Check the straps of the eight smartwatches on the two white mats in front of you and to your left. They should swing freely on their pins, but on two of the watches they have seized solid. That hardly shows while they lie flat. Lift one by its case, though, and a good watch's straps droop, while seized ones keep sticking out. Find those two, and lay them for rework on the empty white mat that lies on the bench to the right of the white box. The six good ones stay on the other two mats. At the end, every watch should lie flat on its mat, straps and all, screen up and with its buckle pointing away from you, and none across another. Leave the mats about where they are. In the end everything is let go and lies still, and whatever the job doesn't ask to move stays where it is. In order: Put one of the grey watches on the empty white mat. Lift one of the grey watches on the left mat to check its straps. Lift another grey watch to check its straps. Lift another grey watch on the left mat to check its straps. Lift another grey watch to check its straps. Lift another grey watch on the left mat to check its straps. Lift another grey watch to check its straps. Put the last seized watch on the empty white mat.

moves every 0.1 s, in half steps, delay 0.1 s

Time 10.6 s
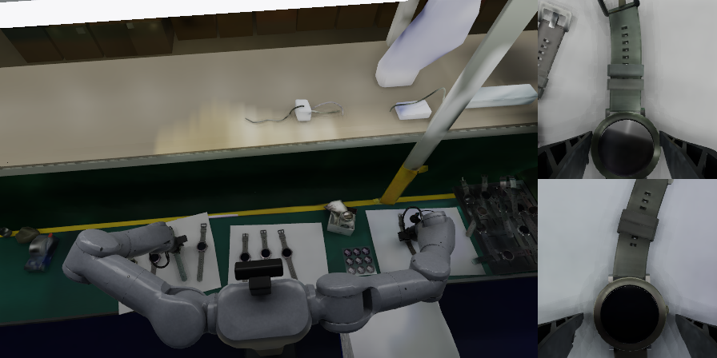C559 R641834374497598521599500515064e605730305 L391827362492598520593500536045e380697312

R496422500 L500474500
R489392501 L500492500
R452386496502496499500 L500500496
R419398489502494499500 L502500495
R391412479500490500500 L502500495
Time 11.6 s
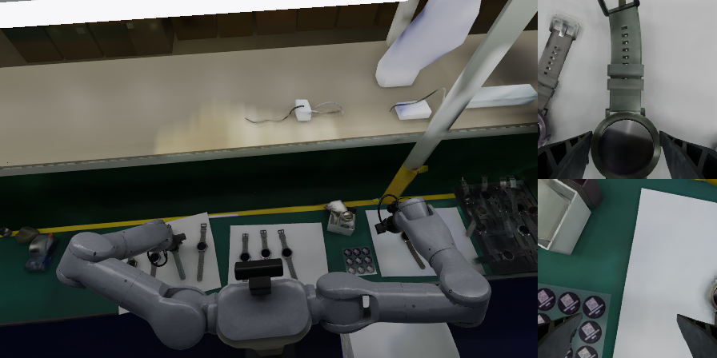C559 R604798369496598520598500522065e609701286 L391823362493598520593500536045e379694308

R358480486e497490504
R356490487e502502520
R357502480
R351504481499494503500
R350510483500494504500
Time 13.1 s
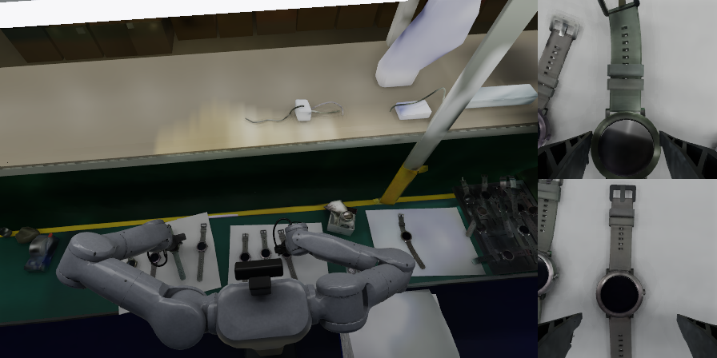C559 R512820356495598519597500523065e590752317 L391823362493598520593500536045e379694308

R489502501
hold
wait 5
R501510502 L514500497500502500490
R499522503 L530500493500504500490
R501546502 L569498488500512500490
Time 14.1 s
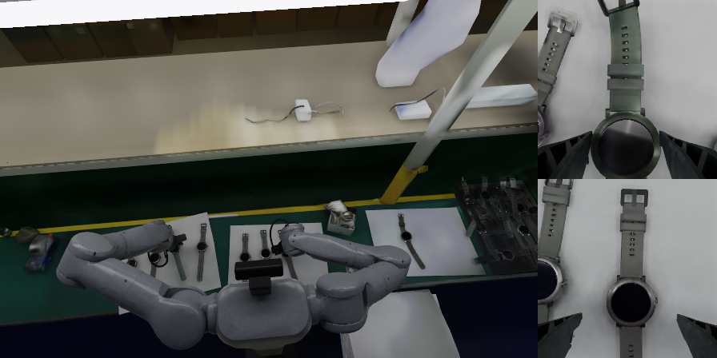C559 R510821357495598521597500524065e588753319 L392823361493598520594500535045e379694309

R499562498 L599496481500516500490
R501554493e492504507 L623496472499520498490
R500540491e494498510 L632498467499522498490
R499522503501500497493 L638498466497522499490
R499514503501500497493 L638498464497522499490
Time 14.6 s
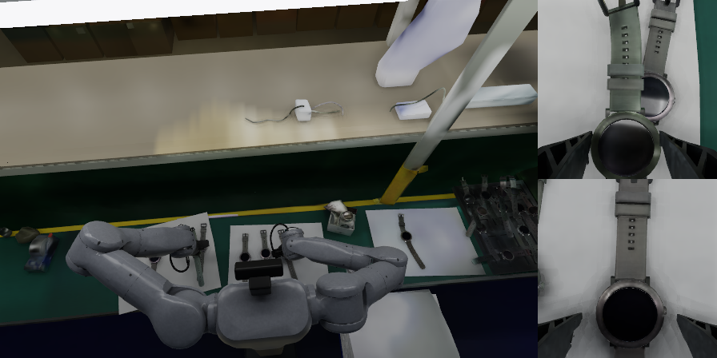C559 R510832357495598520597500523064e587754319 L418822356495598521598501521045e384694317

R497508499500500500469 L616514471499520498490
R499504498498500501472 L595530474499516498490
R499498498498500501483 L551548481497510499490
R499494498500500500487 L521556489
R500476500500500500487 L501544497
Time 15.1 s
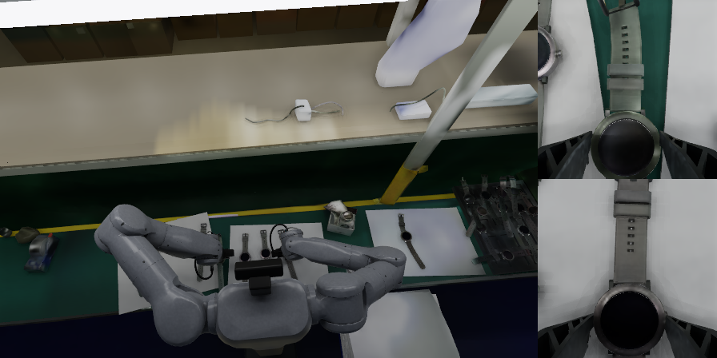C559 R510833357496598520597500523045e587754320 L439828351498598521600500509045e395699331

R500458500500500500487e510476515 L504528498e526510522
R499452503e510472518 L504514503500500500522e527496520
R500454504 L500506500500500500522
R499474503 L499486503502500499516
R497490504 L499470503
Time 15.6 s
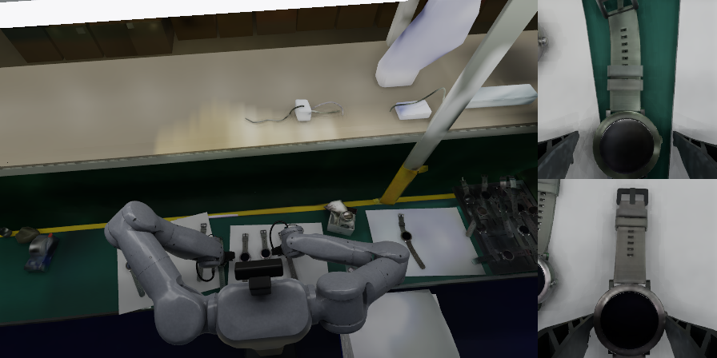C559 R510825357496598520597499523045e588751322 L440832350498598520600500509064e398701334

L483440502e491438475
Re503486510 L465420503e478418451
Re502484512 L422442511
R502496504 L390474512502502499500
L367494506
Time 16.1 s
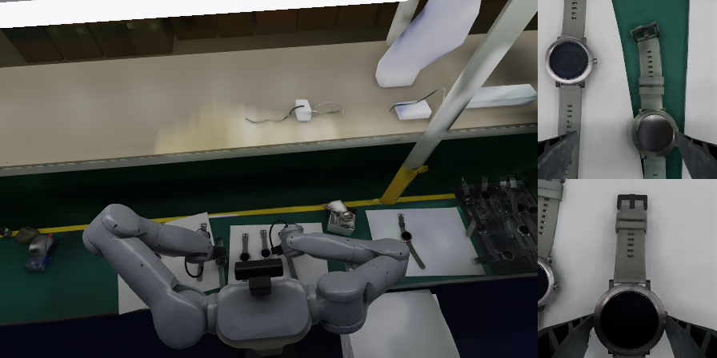C559 R510824357496598521597499523045e588749324 L430820350499598520600499506065e393689324

L367498511501500502500
L366500509
L364500510503500501500e467496443
Re502484512 L363500508e470504448
Re502482512 L365500507501498502500
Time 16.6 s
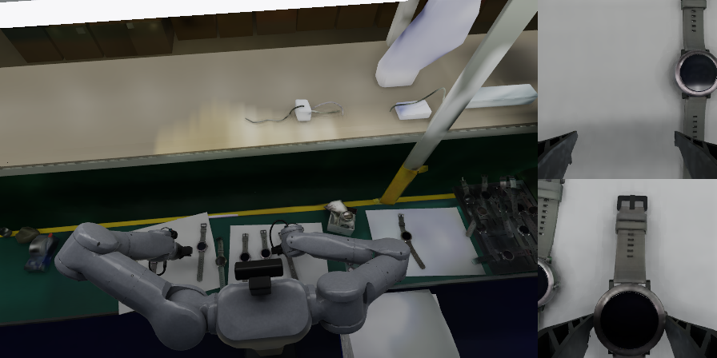C559 R510824357496598520597500523045e588748324 L397820352500598520600499503065e384685310

R502498504 L372500508501500502500
L379500508
L412500505501500502500
L442502502e489514488
L476504497e492510489
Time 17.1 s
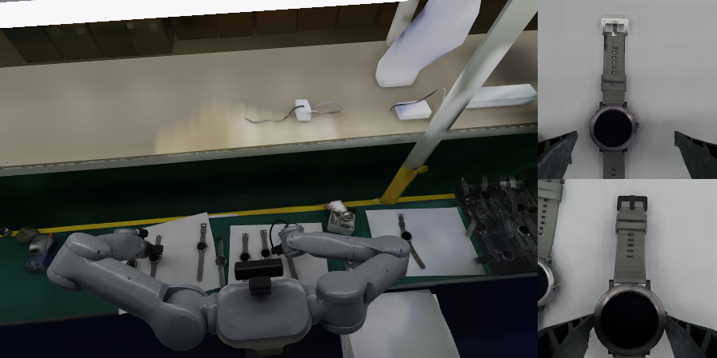C559 R510824357496598520597499523045e589747325 L371819353500598521600500502065e380686305

Re502490508 L491502500
Re501490506
hold
hold
hold
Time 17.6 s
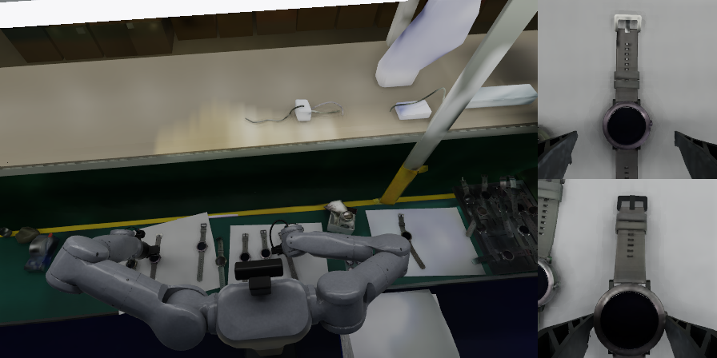C559 R510824357496598520597499523045e589746326 L369820353500598521600500502065e379688304

hold
hold
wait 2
R500514500 L502512499
R500528500 L502524499
R502542499 L500546500
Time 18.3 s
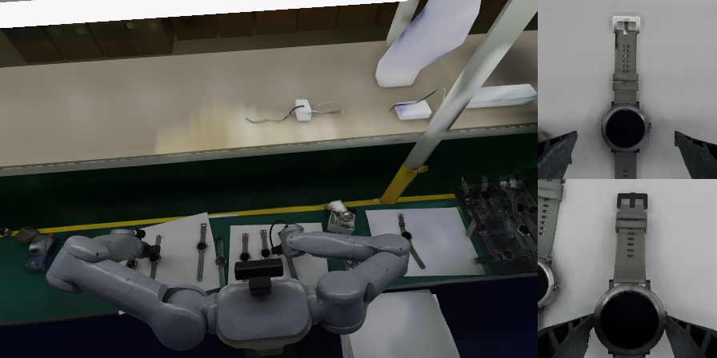C559 R510825358495598521597500524045e588746326 L369821353500598521600500502065e379689304

R498548496 L500560500
R500536496 L500554496
R500524496 L500540496
R500512500500500500521 L499524498498500501493
R499508498500500500521 L499516498500500500493
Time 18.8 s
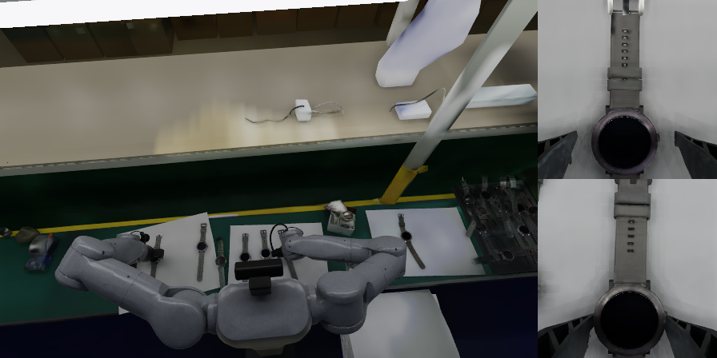C559 R510833357495598520597500523047e587748326 L369832353500598521600500502064e378697308

R500486500500500500516 L497510499501500502469
R499468498 L497506499500500500472
R474438503501504502500 L500498500500500500484
R452418503501508502500e473484542 L500492500500500500488
R406442503503512501500e429506566 L500474500500500500488
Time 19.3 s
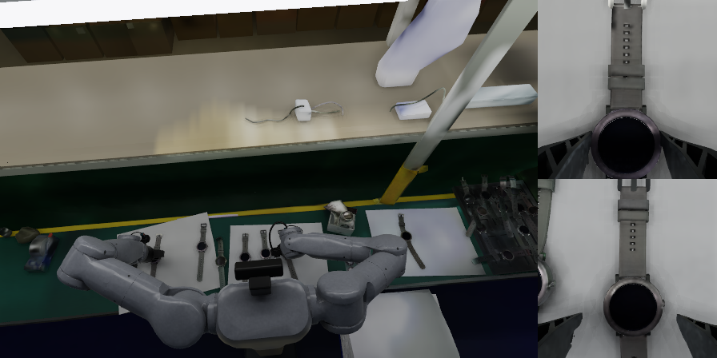C559 R508825356497598519598499520065e585748328 L369833353500598521600500502045e378698308

R380474506504514500500 L500458500500500500488
R395496495499508503500 L502452504
R426498494499504503500e434498542 L500454504
R468500499e468486529 L500472504e499482482
R488496507 L499490503e496496488
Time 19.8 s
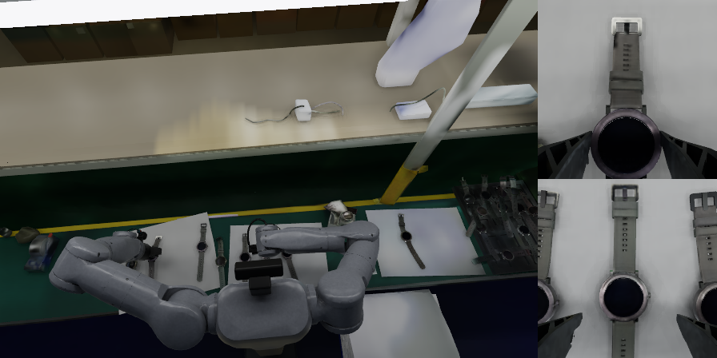C559 R489820356498598520599500510065e569750340 L369824353500598520600500502045e378692305

R497500504
hold
hold
hold
R501512502 L501512502501486502490
R501524502 L501526502501470502490
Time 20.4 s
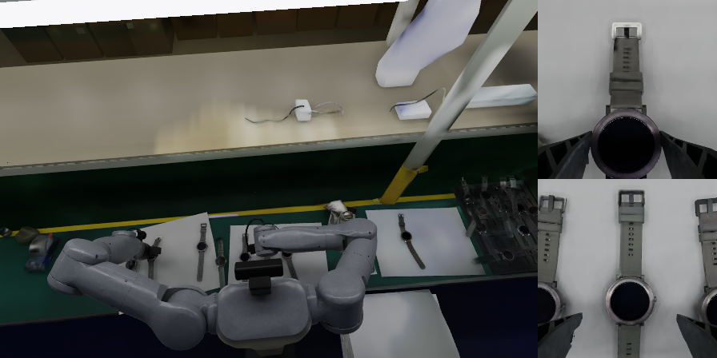C559 R488820357498598521599500511065e567749341 L368824353499598521600500504045e378692304

R502544499 L504540495499480498490
R501560497e489494508 L503548494
R502554495e487488514 L500538496
R503534505 L500526496
R500520504502500499493 L499512498500500500522
